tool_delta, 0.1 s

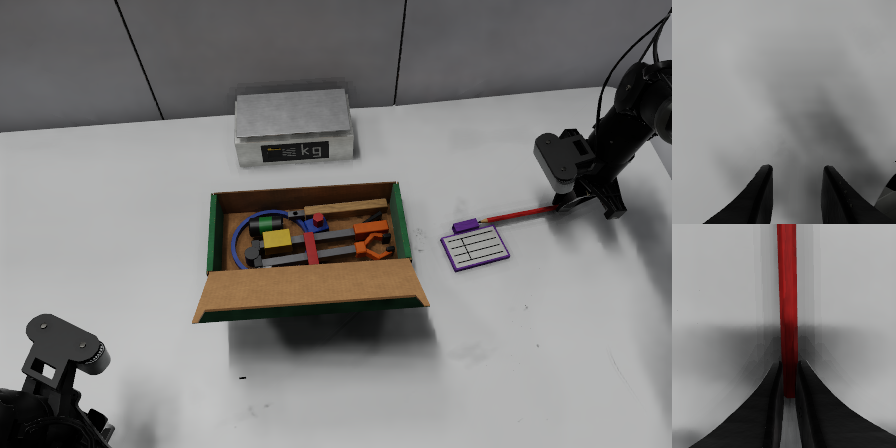R 335 654 464, -18 98 -3, -23 -1 97, 7. L -258 604 133, 10 97 20, 91 -1 -42, 24. Camera 677, 0 84 55, 100 0 0

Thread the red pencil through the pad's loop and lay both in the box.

R497501503499498500493 L500500500500500500501
